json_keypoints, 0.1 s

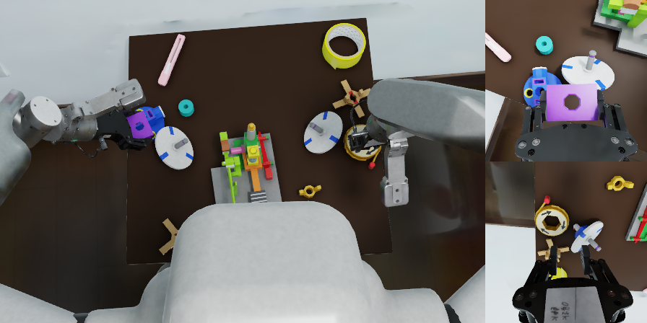R 360 -226 193, 9 -1 -100, -15 99 -2, 29. L 429 222 135, 24 -56 -79, -92 -39 0, 56. Camera 10 23 1291, 28 -1 -96, -3 -100 0
{"right": {"points": [349.7, -224.7, 312.3, 363.7, -249.9, 193.3, 356.2, -201.5, 192.2]}, "left": {"points": [399.8, 289.8, 230.2, 393.8, 207.3, 135.4, 463.5, 237.0, 135.3]}}

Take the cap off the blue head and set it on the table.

{"right": {"points": [349.6, -224.7, 312.3, 363.7, -250.1, 193.3, 356.1, -201.1, 192.3]}, "left": {"points": [379.6, 287.1, 227.7, 378.8, 207.4, 132.9, 436.0, 230.7, 132.9]}}
